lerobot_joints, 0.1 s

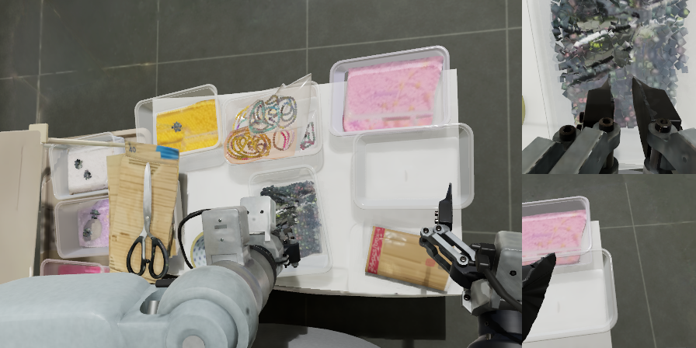R joints 24 12 -94 130 93 10 54, 454 -296 201, 79 -7 -61, -9 -100 0, 92. L joints -9 -71 71 -99 -144 -3 -77, 385 -17 62, 18 3 -98, 6 -100 -2, 13. Camera 448 -200 700, 4 33 -94, 1 -94 -33
{"right_j1.pos": 24.3, "right_j2.pos": 12.4, "right_j3.pos": -94.4, "right_j4.pos": 130.2, "right_j5.pos": 92.8, "right_j6.pos": 10.0, "right_j7.pos": 54.2, "right_grip.pos": 99, "left_j1.pos": -9.2, "left_j2.pos": -71.2, "left_j3.pos": 71.4, "left_j4.pos": -99.0, "left_j5.pos": -143.5, "left_j6.pos": -2.8, "left_j7.pos": -77.1, "left_grip.pos": 14}

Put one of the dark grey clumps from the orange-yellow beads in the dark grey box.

{"right_j1.pos": 24.3, "right_j2.pos": 12.4, "right_j3.pos": -94.4, "right_j4.pos": 130.2, "right_j5.pos": 92.8, "right_j6.pos": 10.0, "right_j7.pos": 54.2, "right_grip.pos": 100, "left_j1.pos": -8.2, "left_j2.pos": -72.2, "left_j3.pos": 73.0, "left_j4.pos": -96.6, "left_j5.pos": -142.3, "left_j6.pos": -3.1, "left_j7.pos": -75.0, "left_grip.pos": 0}
